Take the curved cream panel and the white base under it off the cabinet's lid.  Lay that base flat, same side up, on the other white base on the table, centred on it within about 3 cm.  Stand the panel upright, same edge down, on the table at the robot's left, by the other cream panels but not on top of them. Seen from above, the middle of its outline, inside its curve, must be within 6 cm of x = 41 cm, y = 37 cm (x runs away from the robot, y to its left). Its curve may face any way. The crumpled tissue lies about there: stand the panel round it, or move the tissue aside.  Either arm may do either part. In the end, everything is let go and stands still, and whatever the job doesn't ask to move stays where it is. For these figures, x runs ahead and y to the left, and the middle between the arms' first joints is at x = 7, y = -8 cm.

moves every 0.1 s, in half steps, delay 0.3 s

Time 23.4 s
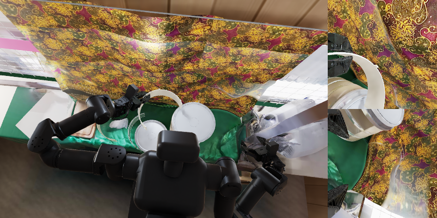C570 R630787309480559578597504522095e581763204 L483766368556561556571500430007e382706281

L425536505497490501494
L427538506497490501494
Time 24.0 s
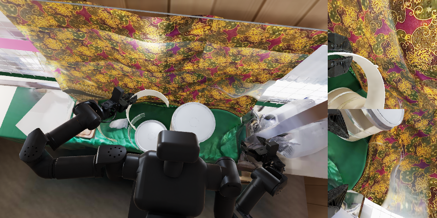C570 R630787309480559578597504522095e581763204 L463773370551561561577500436007e381699269

L436556498497488501494
L441556498499488502494
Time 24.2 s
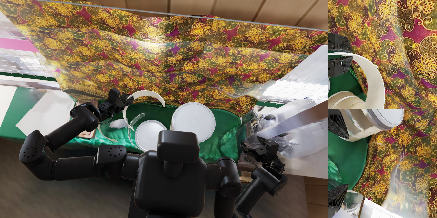C570 R630787309480559578597504522095e581763204 L457777371549561563579500439007e381698267

L441560496498488499494
L444562495497488501494
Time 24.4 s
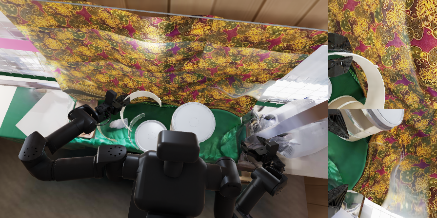C570 R630787309480559578597504522095e581763204 L451782371546561564581500441007e381698266

L446566496497490501494
L450566495498490499494
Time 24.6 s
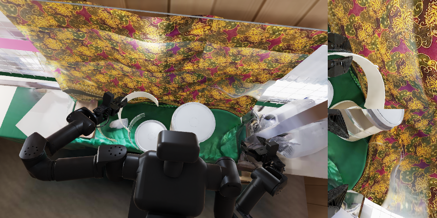C570 R630787309480559578597504522095e581763204 L446787371544561566583500445007e381699266

L449566493497488501494
L449566493497488501494
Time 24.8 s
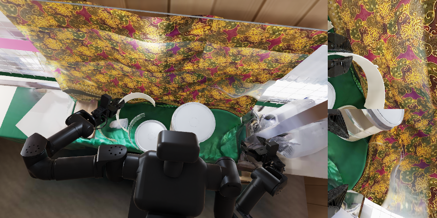C570 R630787309480559578597504522095e581763204 L441792371541561568585500448007e381700266

L449566493497490501494
L449568493497490501494
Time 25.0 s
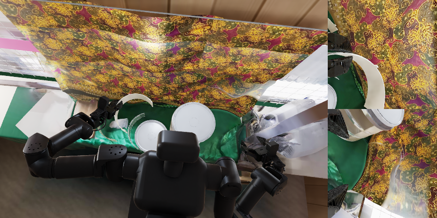C570 R630787309480559578597504522095e581763204 L436798371539561569587500451007e381701268

L448566495499488502494
L448566495499488502494
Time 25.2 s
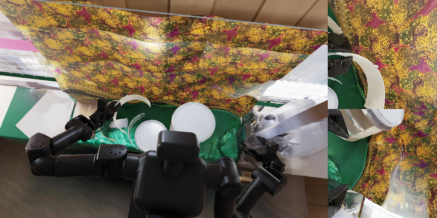C570 R630787309480559578597504522095e581763204 L432804371537561570589499454007e381703269

L450566491497490501494
L450566491497490503494
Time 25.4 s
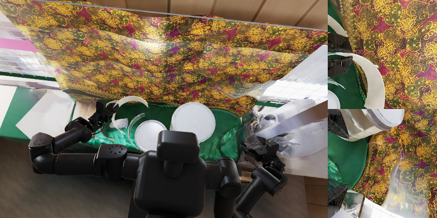C570 R630787309480559578597504522095e581763204 L427810370534561572590499457007e381706271

L449566493497488503494
L451564494499488502494
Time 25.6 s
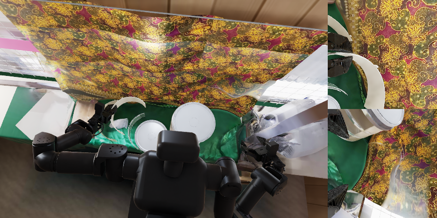C570 R630787309480559578597504522095e581763204 L423816370531560573592499461007e381709274

L451564494499490502494
L450566491497490501494
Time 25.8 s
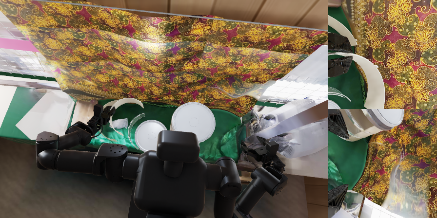C570 R630787309480559578597504522095e581763204 L419822370529561574593500464007e382712276

L454558491497492501494
L469542492499494502494
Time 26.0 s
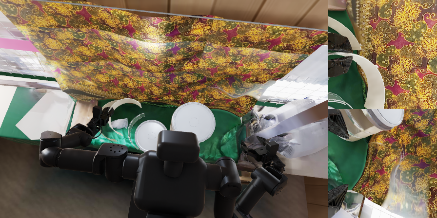C570 R630787309480559578597504522095e581763204 L414827370525561575595500468007e382716278

L472532493499494502494
L474530494
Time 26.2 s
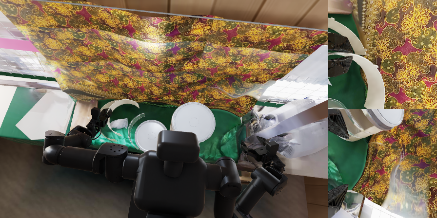C570 R630787309480559578597504522095e581763204 L410833370523561576596499472007e384720280

L474530494499496502494
L478526496
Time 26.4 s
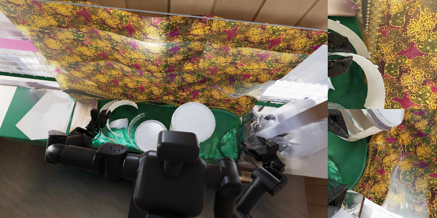C570 R630787309480559578597504522095e581763204 L407837369521561576596499474007e384722282

L483520495
L484516496499498502494
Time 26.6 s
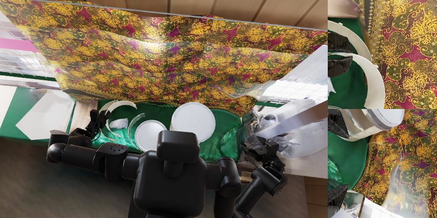C570 R630787309480559578597504522095e581763204 L405839369520561577597499475007e385724283

L486514497
L488512497499498502494
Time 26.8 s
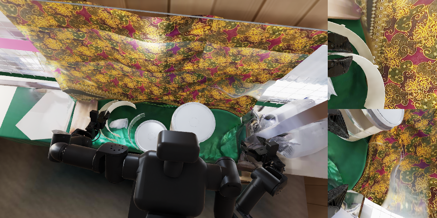C570 R630787309480559578597504522095e581763204 L404841369520561577597499476007e386726283

L488510497
L489510496500498500494
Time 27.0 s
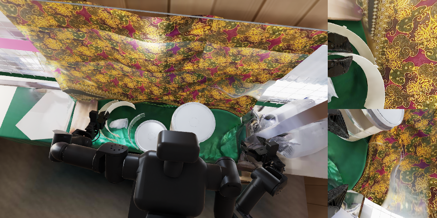C570 R630787309480559578597504522095e581763204 L403843369519561577597499476007e386727284

L489510496
L489510496
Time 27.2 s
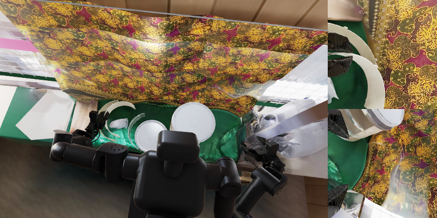C570 R630787309480559578597504522095e581763204 L402844369518561577597500477007e387728284

L493504497
L494502498
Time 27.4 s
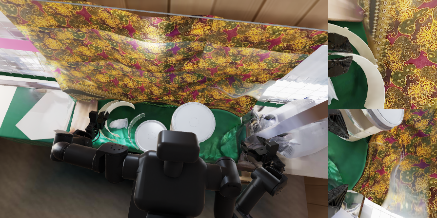C570 R630787309480559578597504522095e581763204 L402844369518561577597499478007e387729284

L494502498
L494502498
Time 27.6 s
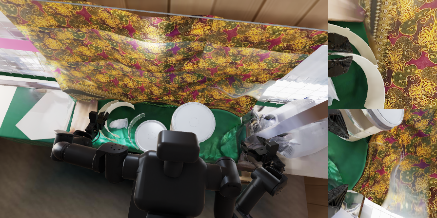C570 R630787309480559578597504522095e581763204 L401845369518561577597499478007e387729284

L494502498
L494502498
L494502498
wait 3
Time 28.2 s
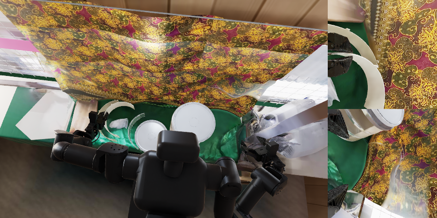C570 R630787309480559578597504522095e581763204 L401845369518561577597499478007e387729284

hold
L493528502
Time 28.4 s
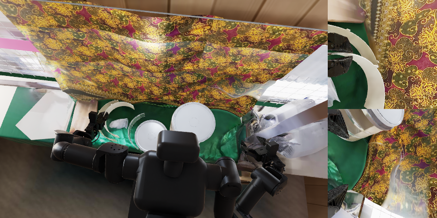C570 R630787309480559578597504522095e581763204 L401845369518561577597500478007e387730284

L488558502
L490560498
L493550497
L492542499
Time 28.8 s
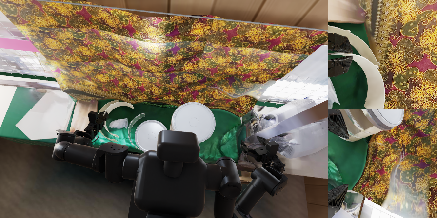C570 R630787309480559578597504522095e581763204 L399848369518561577598499478007e389733285

L498532499
L500522500
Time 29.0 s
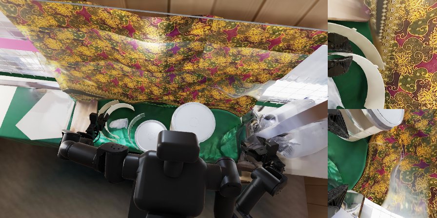C570 R630787309480559578597504522095e581763204 L399854369518561577597499478007e392738287

L497510501499498502517
L499502502499498502517
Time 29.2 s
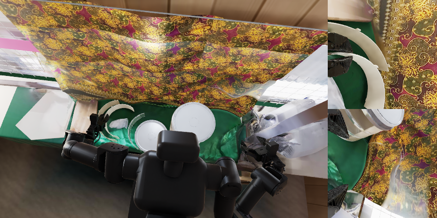C570 R630787309480559578597504522095e581763204 L398858369518561577597499478007e394742287

L502502501500500500514
L504500501501500498506
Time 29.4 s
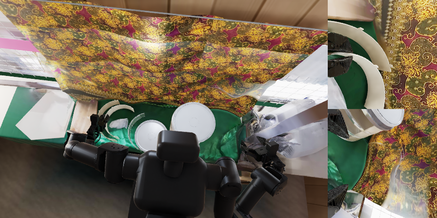C570 R630787309480559578597504522095e581763204 L398860369518561577598500478008e395744287

hold
hold
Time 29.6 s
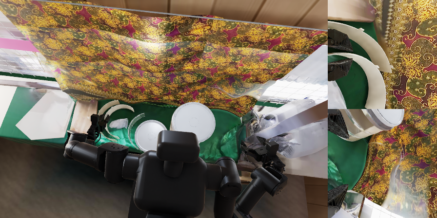C570 R630787309480559578597504522095e581763204 L398860369517562577598500478019e395744287

hold
hold
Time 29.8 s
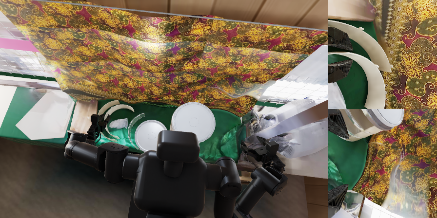C570 R630787309480559578597504522095e581763204 L398861369517561577598500478022e395745287

L500450500
L500404500
L493374506502498501510
L504374506501500498510
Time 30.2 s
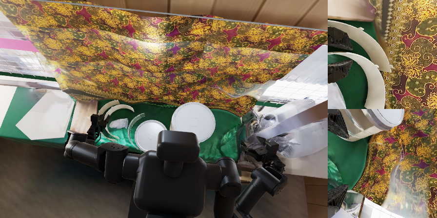C570 R630787309480559578597504522095e581763204 L399859369517562577598500478023e394742287

L506422507501500496508
L503468510
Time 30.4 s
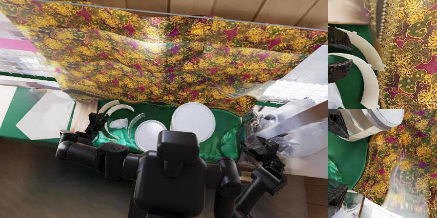C570 R630787309480559578597504522095e581763204 L397849368517562577598501478024e389732285

L510498502
L506498500
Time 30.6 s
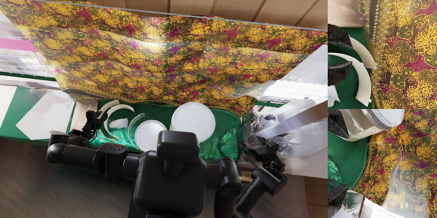C570 R630787309480559578597504522095e581763204 L397839368517562577598500478031e385723282

L506498500
L506498500
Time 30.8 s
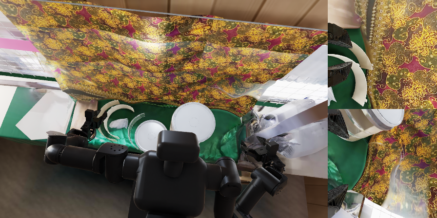C570 R630787309480559578597504522095e581763204 L397837369517562577598500478032e384722281

L504498500
L504500501
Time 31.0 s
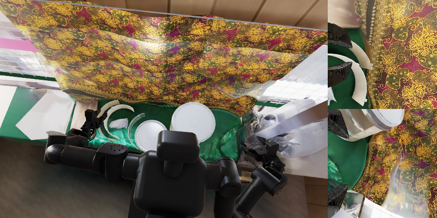C570 R630787309480559578597504522095e581763204 L398837369517562577598500478032e384722281

hold
hold
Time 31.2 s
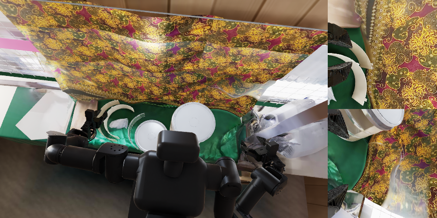C570 R630787309480559578597504522095e581763204 L398837369517561577598500478032e384722281

L519504495497502497500e500502500
L568518475493506484500e502508501
L637532447487510467500e506518502
L701540411478514453500e508530501
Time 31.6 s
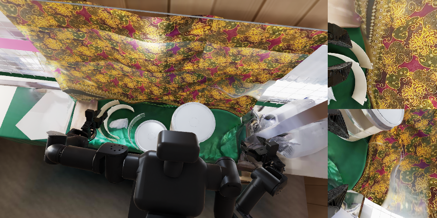C570 R630787309480559578597504522095e581763204 L398837369517562577598500478032e384722281

L746526384474516440500e510538497
L770500360470516430500e511544489
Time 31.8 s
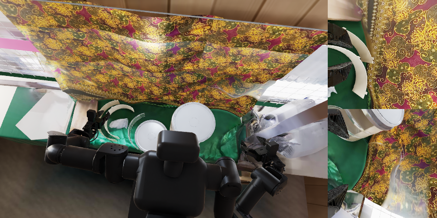C570 R630787309480559578597504522095e581763204 L406839366524562575597492476032e384723281

L779464344468514423500e514550482
L766420345468508418500e513550473
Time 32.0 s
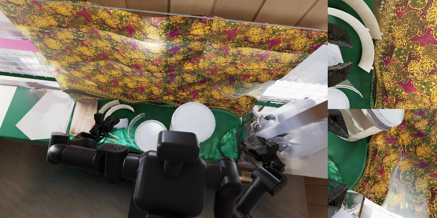C570 R630787309480559578597504522095e581763204 L428842357539562568592473473032e385726281

L740382354468504417500e514550465
L703354378470498419500e512544458
